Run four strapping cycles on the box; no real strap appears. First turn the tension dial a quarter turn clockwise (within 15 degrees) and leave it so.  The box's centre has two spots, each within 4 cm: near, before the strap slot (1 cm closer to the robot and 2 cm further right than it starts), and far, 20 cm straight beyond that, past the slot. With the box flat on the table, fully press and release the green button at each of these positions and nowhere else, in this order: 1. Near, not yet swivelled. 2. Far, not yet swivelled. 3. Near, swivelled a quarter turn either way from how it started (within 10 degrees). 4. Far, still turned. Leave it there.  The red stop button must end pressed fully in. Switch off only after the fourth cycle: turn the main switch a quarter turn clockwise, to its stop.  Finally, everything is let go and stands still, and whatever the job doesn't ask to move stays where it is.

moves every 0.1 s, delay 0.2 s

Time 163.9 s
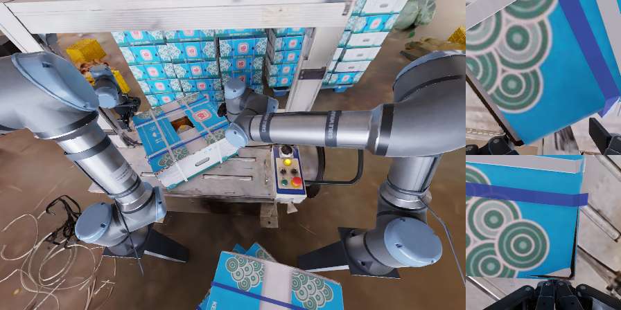C553 R501657389502599513579490560000 L352659421490599500508501400088

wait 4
R501500499500501501500 L499500501499500499500
R501500497501502501500 L498499502
R499501497 L502502503
R497503497 L505504504
R497502498 L505504502
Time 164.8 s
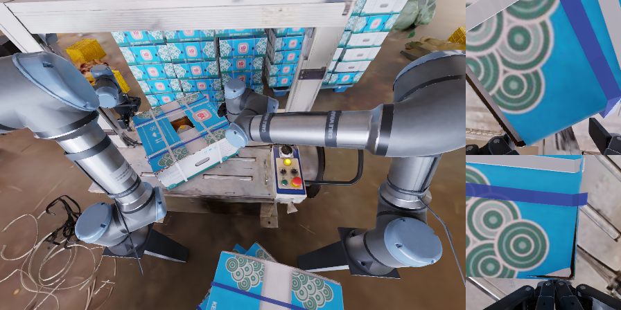C553 R501658389502599513580491559000 L352659422490599500508501400087

R497501500 L504503500
R499500501 L502502499
R500500502500499500500 L501501497
R500500503 L500501496
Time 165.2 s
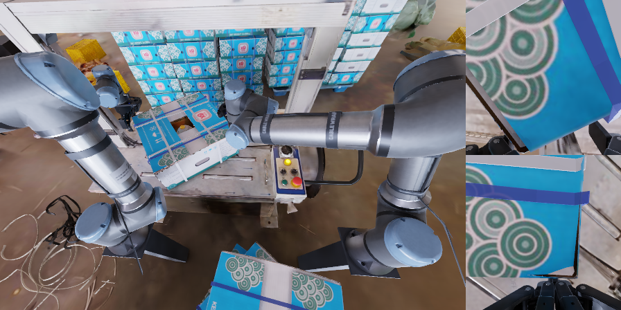C553 R500658388502599514580491559000 L353660422490599500508500400087

R501499503 L500500495
R501499504 L499498495
R501499504500499500500 L499498494499499500500
R502499504 L499498493
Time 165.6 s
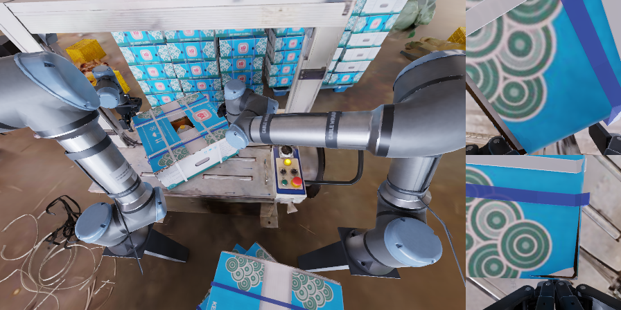C553 R500658389502599514580491559000 L353660422490600500508501400088

R502498505500498500500 L499498492499498499500
R502498505 L499498491
R502498505 L499498491
R502498505 L499498491499498499500
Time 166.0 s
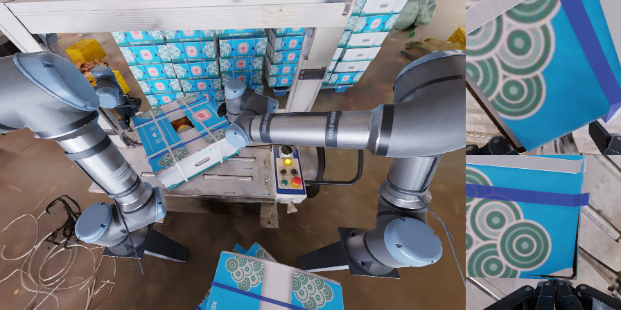C553 R501657389502599513579491560000 L353660421490600499509500400088

R501499505500498500500 L500498491
R501499505 L500499490498498499500
R501499505 L500499490498498499500
R501499505501498500500 L500499489498498499500
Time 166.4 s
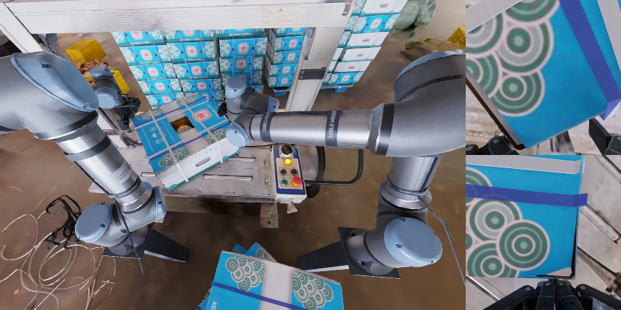C553 R501657390501599513578491561000 L353660419491600499510500401088

R502499505 L500499489498497499500
R502499505 L500499488498497499500
R502499505501498500500 L500499488498497499500
R502499504 L501499487498498499500
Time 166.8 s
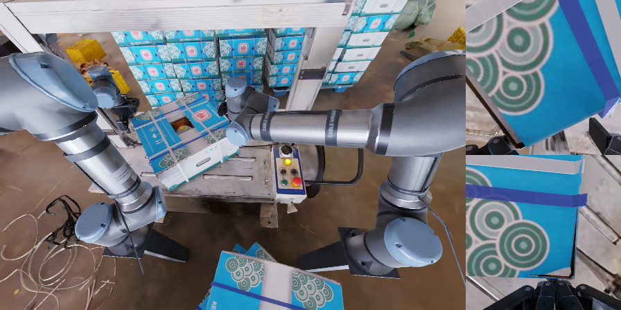C553 R501657390501599513578491562000 L352659417491600497512499401088

R502499504500498500500 L501499487498498499500
R502498504500498500500 L501498487498498499500
R502498504500497500500 L501498486498498498500
R502498504 L501498486498497499500
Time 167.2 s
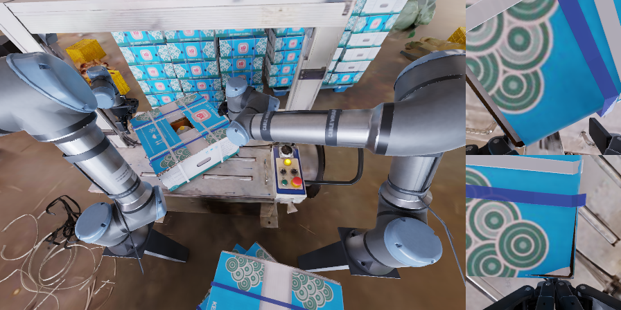C553 R502657391501599513577490564000 L352659415492600496514497401088

R502498504 L501498486497497499500
R502498504500497501500 L501498486497497500500
R502498504 L501498485496497500500
R502498504 L501498485496497500500
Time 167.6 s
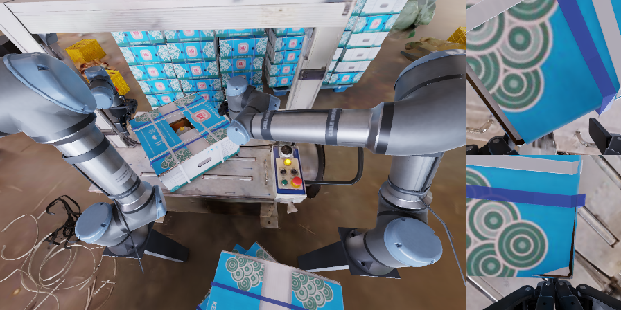C553 R502657392501599513575490565000 L352659413492600495516496401088

R500500500500500500500 L500500500500500500500
hold
L500501507
L500502511
